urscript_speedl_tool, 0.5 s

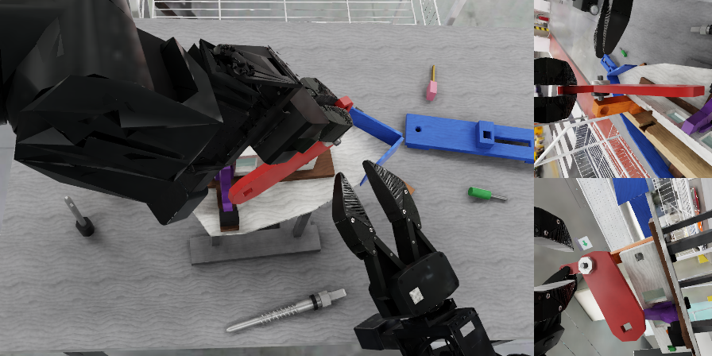R 150 578 264, -47 -24 85, -82 -24 -52, 38. L 120 523 315, 56 70 44, -57 -5 82, 9. Camera 867, 8 91 40, 100 -8 0

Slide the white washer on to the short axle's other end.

speedl(in_tool([-0.003, 0.001, -0.025, 0.00, 0.00, 0.00]), a=5) # right
rq_move(156) # right
speedl(in_tool([0.000, 0.000, 0.000, 0.00, 0.00, 0.00]), a=5) # left
rq_move(255) # left
